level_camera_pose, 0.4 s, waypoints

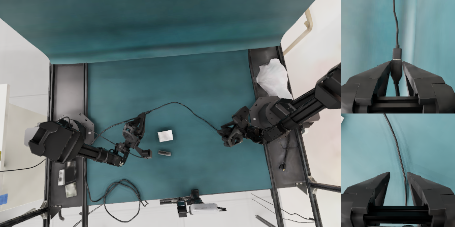R 224 950 138, -62 73 28, 69 33 65, 26. L -128 890 181, 46 7 88, 7 99 -12, 16. Camera 1007, -1 98 22, 100 1 0
R556738284438573528569533565026 L468722295546507588507599488016

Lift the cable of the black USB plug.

R550747288437573527566531569026 L468722295546507588507599488000
